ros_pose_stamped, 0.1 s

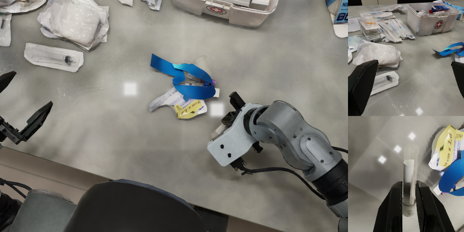R 221 -74 67, -4 31 -95, 52 82 25, 11. L 154 280 165, 90 -35 -25, -35 -93 5, 82. Camera 155 4 714, 7 5 -100, 31 -95 -2
right_pose: {position: {x: 0.2209, y: -0.0737, z: 0.0671}, orientation: {x: -0.262, y: -0.952, z: -0.147, w: 0.063}}
right_gripper: {position: 0.0111}
left_pose: {position: {x: 0.1536, y: 0.2802, z: 0.1649}, orientation: {x: 0.779, y: -0.126, z: 0.600, w: 0.129}}
left_gripper: {position: 0.0818}

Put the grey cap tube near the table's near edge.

right_pose: {position: {x: 0.1770, y: -0.0869, z: 0.0627}, orientation: {x: -0.089, y: -0.994, z: -0.071, w: -0.005}}
right_gripper: {position: 0.0000}
